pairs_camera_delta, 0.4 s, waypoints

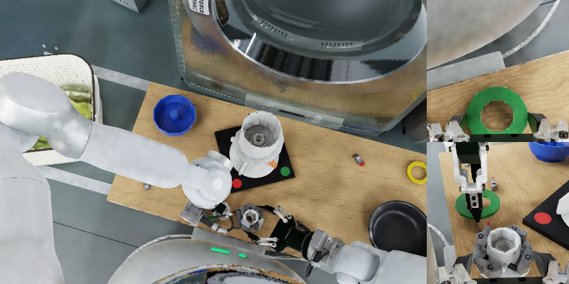R 99 198 1109, -70 -22 68, 52 -81 27, 70. L -13 173 1123, 1 33 95, -85 -49 17, 70. Camera 1264, 0 -32 -95

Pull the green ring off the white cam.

R: position x=+0 y=+0 z=+0 rotation rx=+0.1 ry=+0.0 rz=+0.1 grip=-15 | L: position x=-4 y=+4 z=+11 rotation rx=+0.0 ry=-0.4 rz=+0.1 grip=-10
